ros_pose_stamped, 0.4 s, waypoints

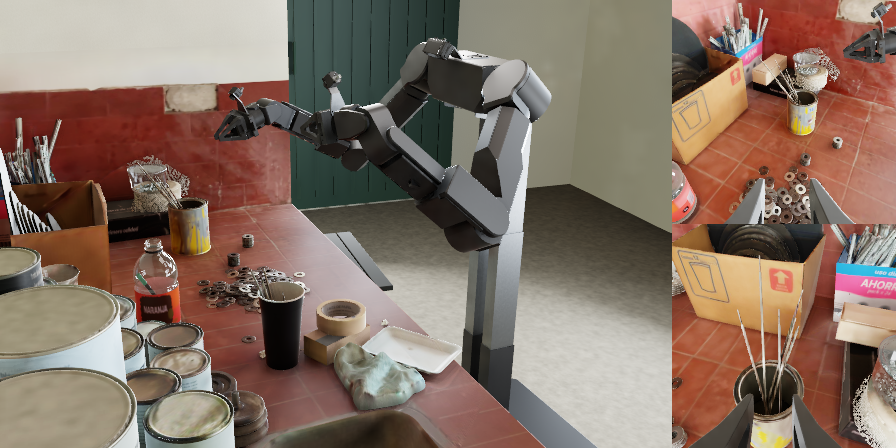R 672 -373 301, 91 26 -33, 28 -96 0, 22. L 607 163 431, 44 -86 -24, -89 -46 0, 24. Base. Camera 1150 1646 792, -35 -87 -34, -93 38 0
right_pose: {position: {x: 0.6722, y: -0.3728, z: 0.3006}, orientation: {x: -0.806, y: -0.115, z: -0.575, w: 0.080}}
right_gripper: {position: 0.0218}
left_pose: {position: {x: 0.6068, y: 0.1630, z: 0.4308}, orientation: {x: 0.673, y: -0.410, z: 0.524, w: 0.322}}
left_gripper: {position: 0.0241}
base: {forward: 0.0000, left: 0.0000, turn_left: 0.000}

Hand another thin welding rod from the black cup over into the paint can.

right_pose: {position: {x: 0.6708, y: -0.3729, z: 0.3041}, orientation: {x: -0.805, y: -0.116, z: -0.577, w: 0.079}}
right_gripper: {position: 0.0223}
left_gripper: {position: 0.0240}
base: {forward: 0.0000, left: 0.0000, turn_left: -0.002}
